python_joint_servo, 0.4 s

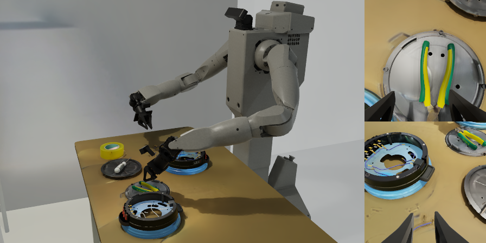R joints -34 -43 43 81 -22 -2 77, 576 -143 156, -15 84 -52, 98 18 -1, 23. L joints 47 54 -63 -77 40 32 34, 697 299 101, 39 -44 -81, -76 -66 -1, 60. Camera 1059 1696 882, -33 -88 -34, -94 35 0
right.servo_j([-0.586, -0.754, 0.749, 1.409, -0.387, -0.041, 1.348])
right.gripper.move(0.023)
left.servo_j([0.817, 0.940, -1.098, -1.338, 0.701, 0.565, 0.587])
left.gripper.move(0.060)

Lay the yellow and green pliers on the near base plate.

finish()
